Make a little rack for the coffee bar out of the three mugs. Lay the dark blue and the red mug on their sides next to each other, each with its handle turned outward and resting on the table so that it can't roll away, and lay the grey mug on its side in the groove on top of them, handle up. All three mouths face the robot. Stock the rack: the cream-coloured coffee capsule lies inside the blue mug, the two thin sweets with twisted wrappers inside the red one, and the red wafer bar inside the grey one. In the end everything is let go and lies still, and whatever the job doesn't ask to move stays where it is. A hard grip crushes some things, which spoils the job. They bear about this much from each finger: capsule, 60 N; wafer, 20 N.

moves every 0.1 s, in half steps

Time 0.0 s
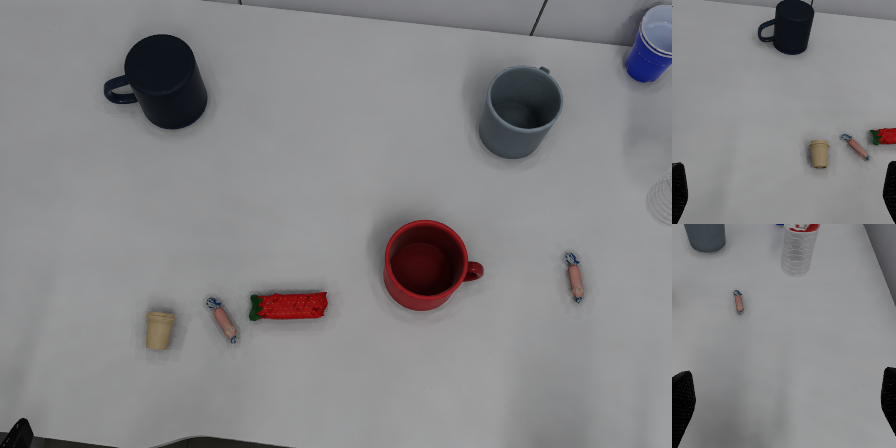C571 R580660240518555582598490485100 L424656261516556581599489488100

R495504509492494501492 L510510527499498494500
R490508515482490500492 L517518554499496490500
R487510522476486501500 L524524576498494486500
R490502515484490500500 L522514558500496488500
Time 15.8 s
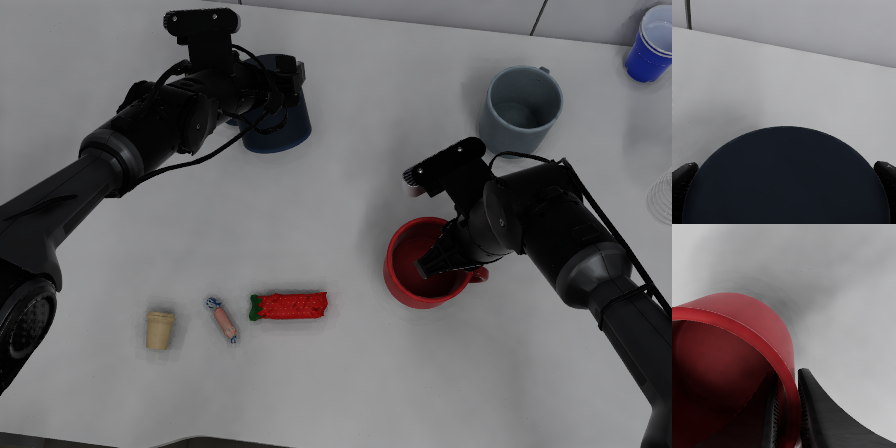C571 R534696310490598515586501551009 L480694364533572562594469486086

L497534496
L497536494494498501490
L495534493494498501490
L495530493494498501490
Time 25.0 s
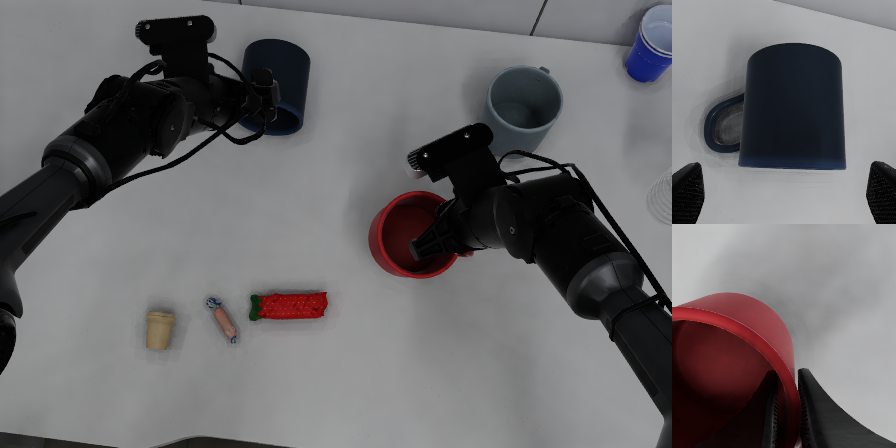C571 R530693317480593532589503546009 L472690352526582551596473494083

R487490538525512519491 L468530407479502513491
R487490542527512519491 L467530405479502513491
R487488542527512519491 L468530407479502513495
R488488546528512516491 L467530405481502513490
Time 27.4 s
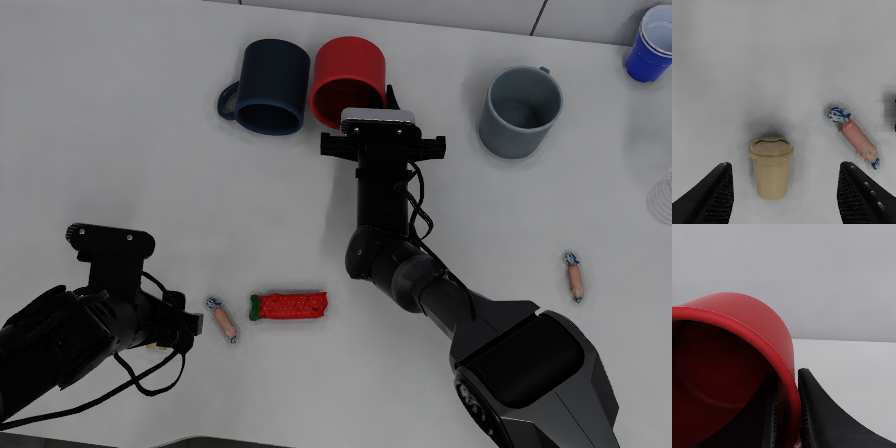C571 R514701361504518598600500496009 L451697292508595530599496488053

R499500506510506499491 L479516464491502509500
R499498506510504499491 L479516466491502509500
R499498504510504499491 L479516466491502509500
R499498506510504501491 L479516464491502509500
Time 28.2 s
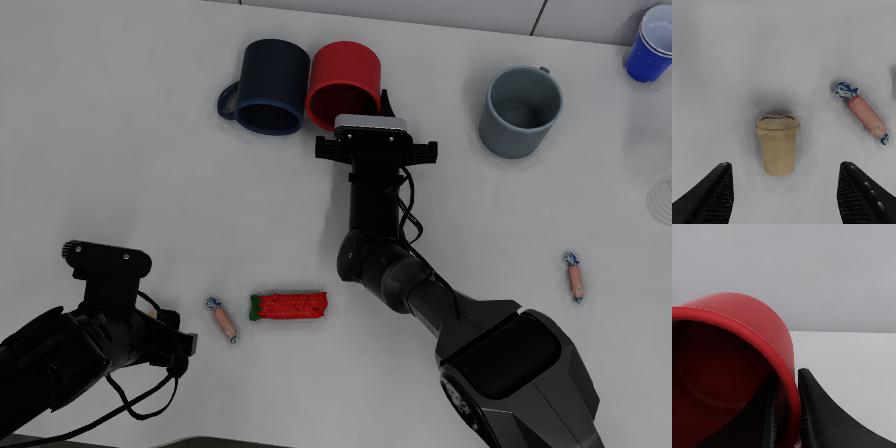C571 R513705362505516599600500495009 L449698288506595529599498486053

R500500502506502499491 L484514482493500507500
L485514482493500507500
L488510485493500507500
L491506491497500504500
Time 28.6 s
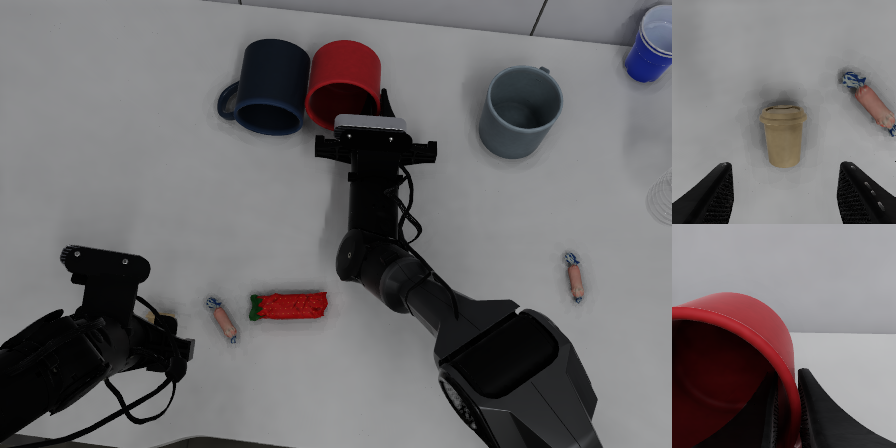C571 R513705362505515599600501494009 L448699287504596527599499486053

L495504495
L497504496
hold
hold
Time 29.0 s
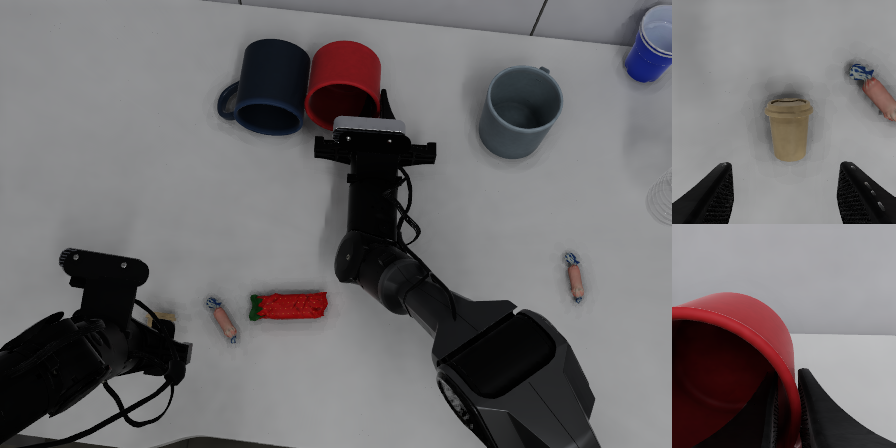C571 R513705362506514599600500494009 L447699286503596526599501486053

hold
hold
R501506494500500500509
R500514488
R500520484
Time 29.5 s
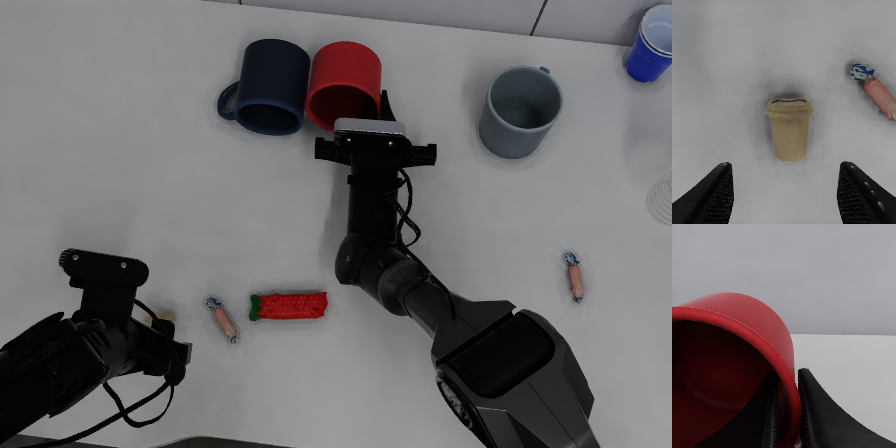C571 R513705362506513599600501494009 L447700286503596526599501486053

R498524482
R496522484
R496520488
R497520490494498497500
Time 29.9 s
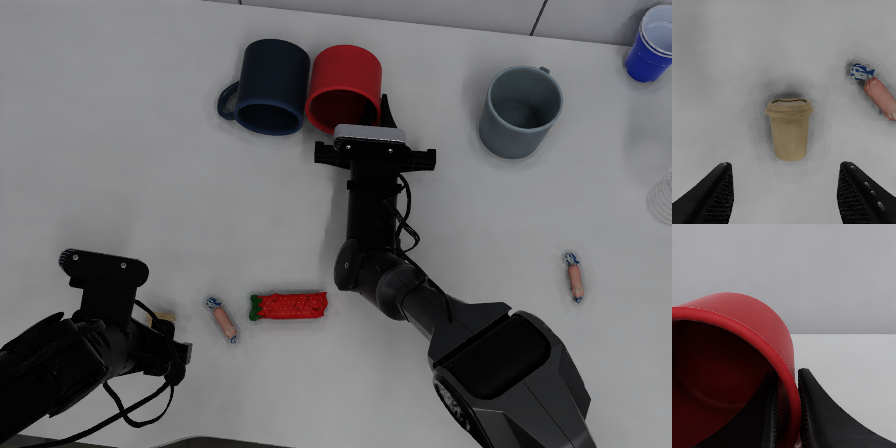C571 R513705361507511599600501493009 L447700286503596526599501486053

R497520492494498497500
R497520492494498497500
R497520492494498497500
R497518492494498497517
R497518494494498499517
R500512498496500499508
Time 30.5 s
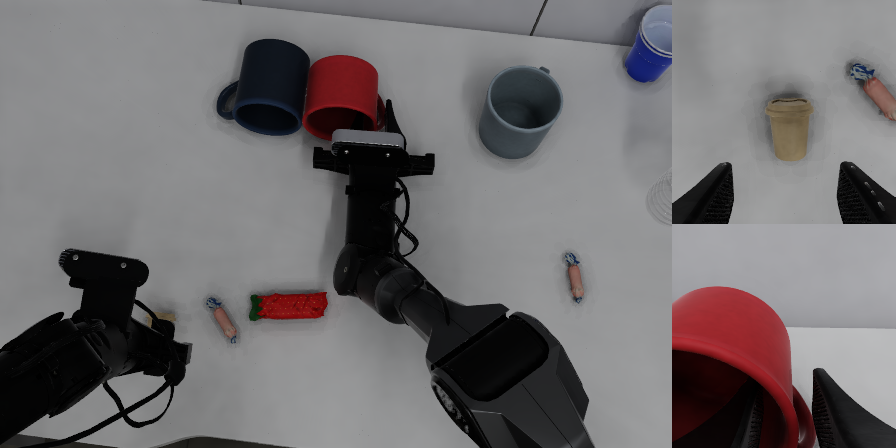C571 R512707360506513599600500494025 L447700286503596526599501486053

R502508500
R502506502
R502504502
R501504478492500501500
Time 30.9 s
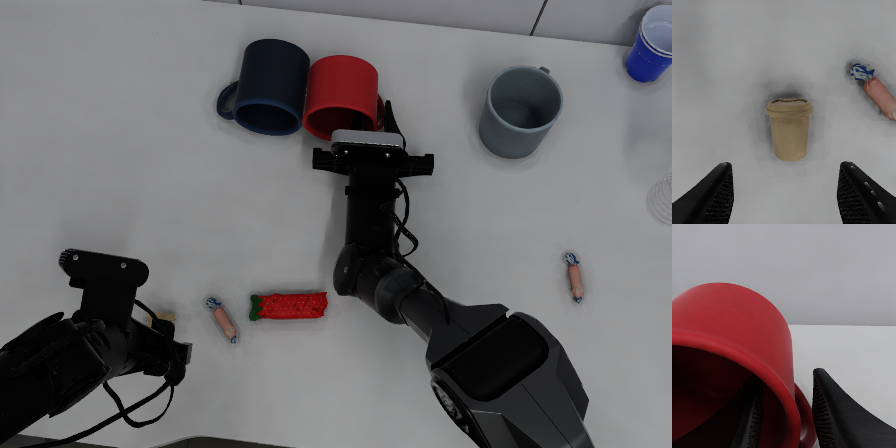C571 R512707359506514599600500494025 L447700286503596526599501486053

R498502454484500502500
R496496438480500503500
R492484439482500504500
R495480458488500504500
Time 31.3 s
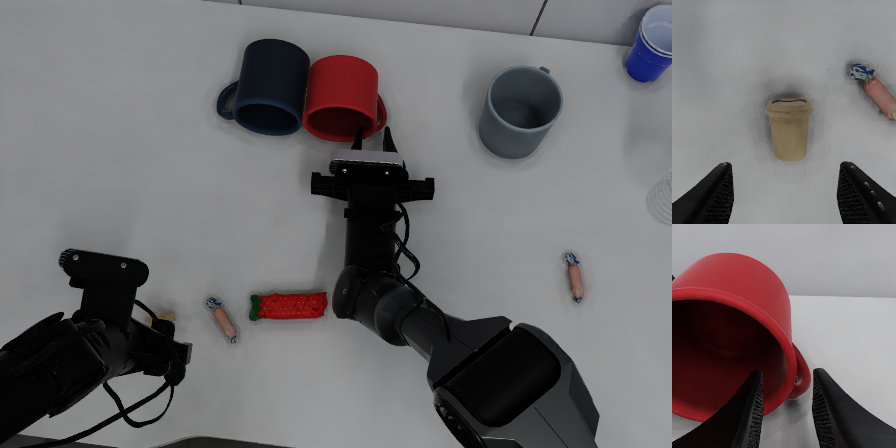C571 R512707350505524597600500495025 L447700286503596526599501486053

R498450466494502503500
R500420468
R503432477
R501458490
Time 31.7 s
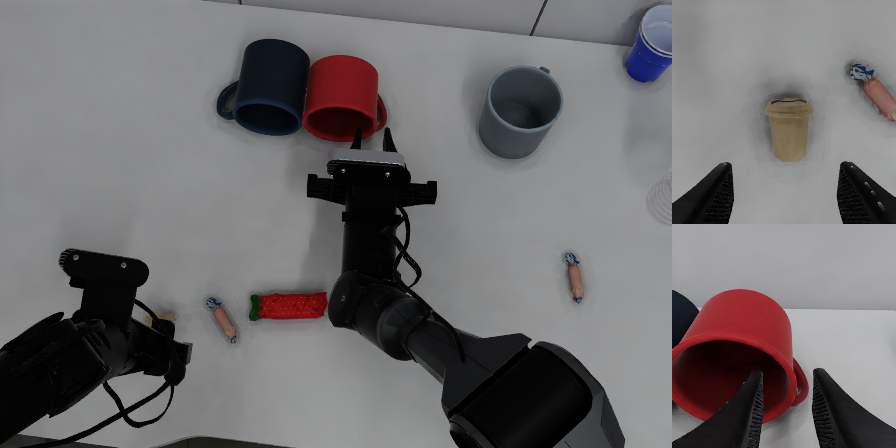C571 R511698346506525597600501494025 L447700286503596526599501486053

R501488496
R504498497
R502498498
R502496498
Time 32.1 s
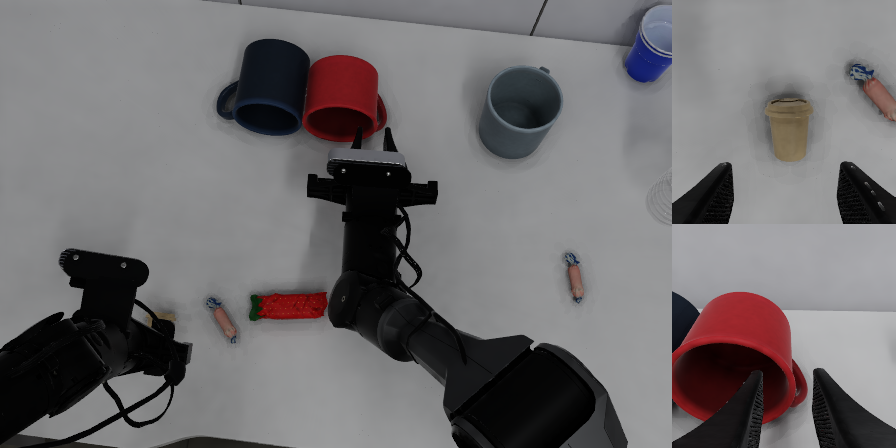C571 R511698345506526596600500494025 L447700286503596526599501486053

R502496500
R500494500
R500496500
hold
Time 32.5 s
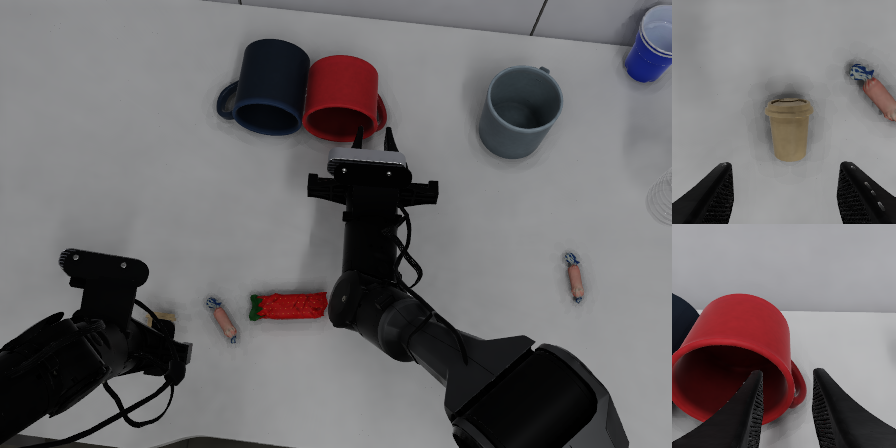C571 R511697345506526596600500494025 L447700286503596526599501486053

hold
hold
R521488503489492509506
R543474506480486517506
R562466512473484524500
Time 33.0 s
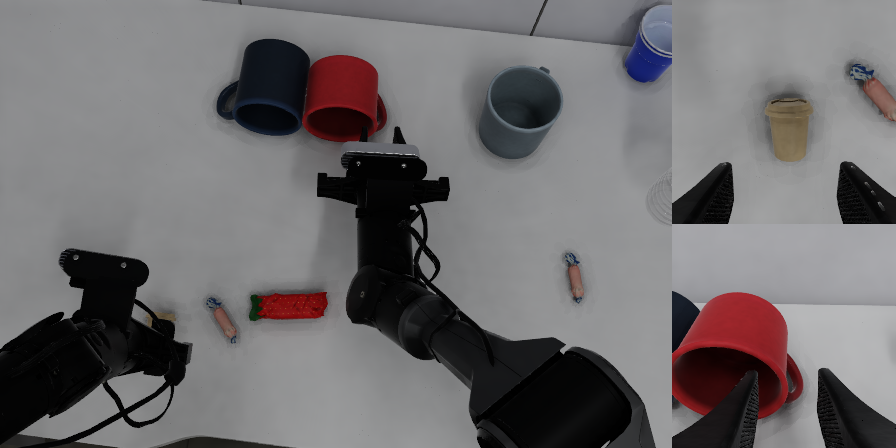C571 R515695345500533594600505498030 L447700286503596526599501486053

R575464516469484526500
R576470514467486525500
R576476510465486523500
R553486505474490516500
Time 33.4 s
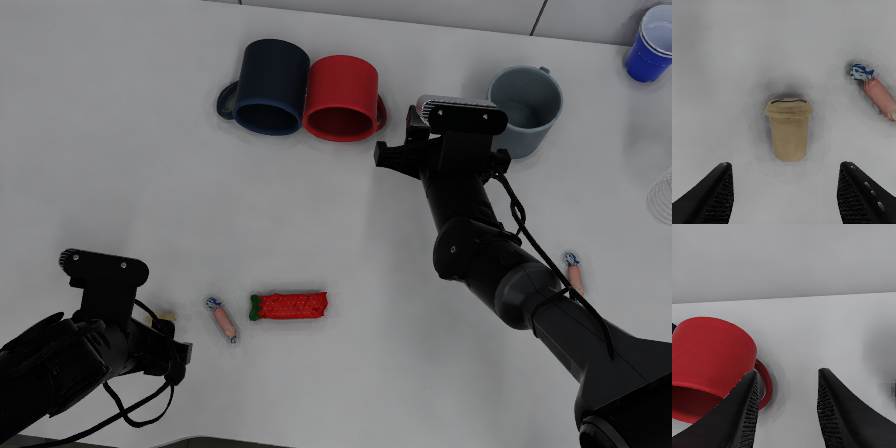C571 R528689348488548587598520502030 L447700286503596526599501486053

R555488505473492512507
R564486510471492510507
R554484511475492507500
R568480513472498504500
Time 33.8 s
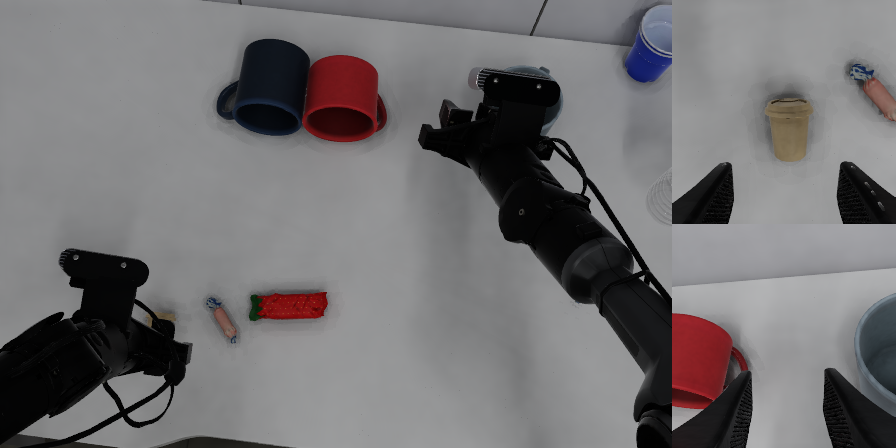C571 R537687348481561577596526502037 L447700286503596526599501486053

R575482514470498500500
R562486510472502500500
R572490511471504492500
R576494510468506490500
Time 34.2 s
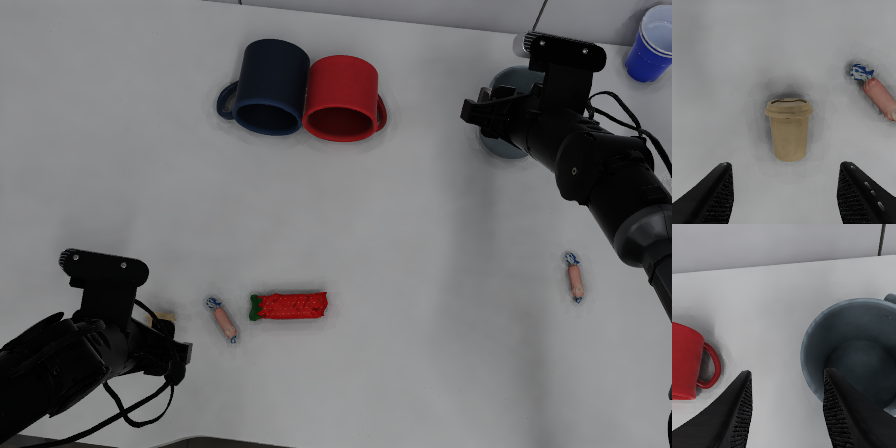C571 R547684350482573566597526498037 L447700286503596526599501486053

R560502508472504490500
R562512508472508490500
R555516507474508487500
R553514507476510487500
